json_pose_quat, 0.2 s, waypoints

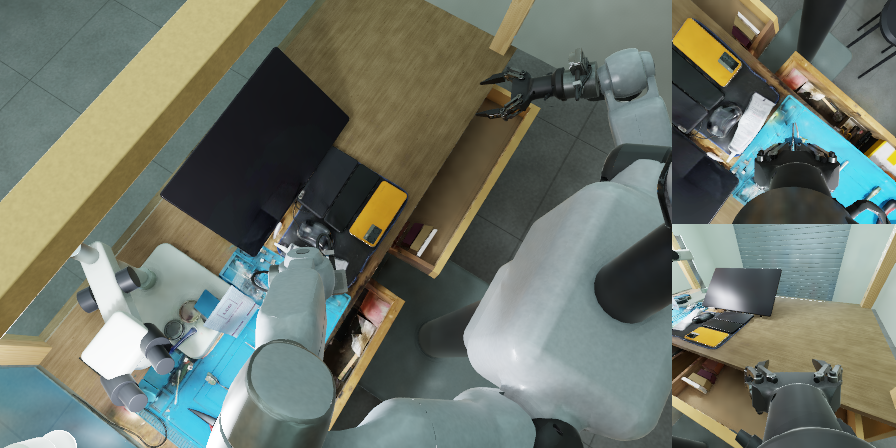R 292 -453 85, 75 31 -58, 37 -93 -1, 89. L 363 188 45, 0 0 -100, -67 75 0, 6. Camera 248 258 1059, 16 -24 -96, -83 -55 0
{"right": {"position": [0.292, -0.453, 0.085], "rotation": [0.092, -0.874, -0.163, -0.448], "gripper": 0.089}, "left": {"position": [0.363, 0.188, 0.045], "rotation": [0.002, 0.356, -0.935, 0.000], "gripper": 0.006}}

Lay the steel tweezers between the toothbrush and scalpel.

{"left": {"position": [0.360, 0.188, 0.044], "rotation": [0.003, 0.354, -0.935, 0.002], "gripper": 0.000}}
